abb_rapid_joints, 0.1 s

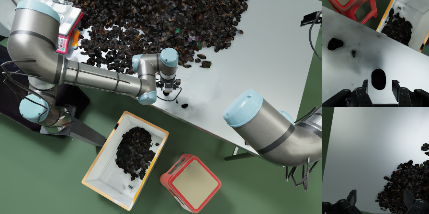R joints 45 -126 111 -95 -70 -42, 375 -616 422, 47 2 -88, -2 100 1, 88. L joints 8 -62 97 -125 -90 -85, 215 -40 62, 0 0 -100, -5 100 0, 49. Camera -234 -26 1009, 33 1 -94, 7 -100 1
T_ROB_R: MoveAbsJ [44.5,-126.4,110.9,-94.7,-69.8,-42.5], vmax, fine, tool0;
T_ROB_R: g_MoveTo 87.5;
T_ROB_L: MoveAbsJ [7.8,-62.4,97.1,-124.8,-89.8,-85.0], vmax, fine, tool0;
T_ROB_L: g_MoveTo 49.3;

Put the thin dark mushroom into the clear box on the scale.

T_ROB_R: g_MoveTo 87.6;
T_ROB_L: MoveAbsJ [7.8,-59.9,98.4,-128.5,-89.8,-85.0], vmax, fine, tool0;
T_ROB_L: g_MoveTo 49.8;
